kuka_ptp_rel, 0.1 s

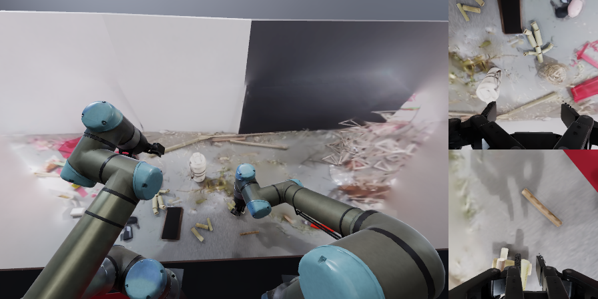R joints 111 -90 130 -129 -91 -32, 322 -30 79, -2 -2 -100, -81 59 1, 23. L joints 72 -127 113 -103 -82 -15, 370 352 417, 46 1 -89, 1 100 2, 88. Camera -123 58 962, 70 1 -71, 4 -100 3

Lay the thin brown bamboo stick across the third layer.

R: PTP_REL {A1 -0.99, A2 -3.29, A3 3.01, A4 -0.03, A5 0.16, A6 -11.81}
R: GRIP(23.1)
